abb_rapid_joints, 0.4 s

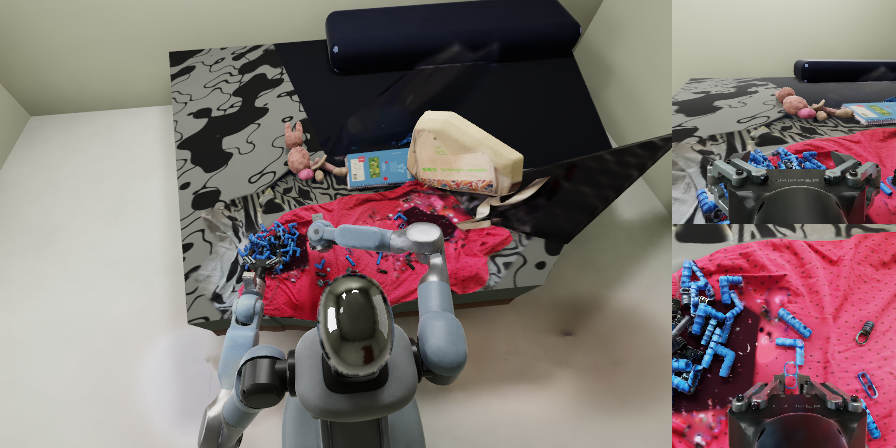R joints 20 79 -70 76 143 -20 66, 571 63 61, 34 4 -94, 11 -99 -1, 16. L joints 74 -61 -31 -114 -30 21 -2, 545 271 157, 95 -15 -26, -16 -99 1, 103. Camera -170 37 1365, 55 -3 -84, -9 -100 -2
T_ROB_R: MoveAbsJ [20.3,79.5,-69.5,76.2,143.5,-20.4,65.9], vmax, fine, tool0;
T_ROB_R: g_MoveTo 15.9;
T_ROB_L: MoveAbsJ [74.4,-60.9,-31.2,-114.3,-30.1,20.9,-2.3], vmax, fine, tool0;
T_ROB_L: g_MoveTo 103.4;

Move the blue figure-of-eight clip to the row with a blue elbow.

T_ROB_R: MoveAbsJ [17.9,81.1,-70.4,74.0,139.8,-21.8,63.3], vmax, fine, tool0;
T_ROB_R: g_MoveTo 0.4;
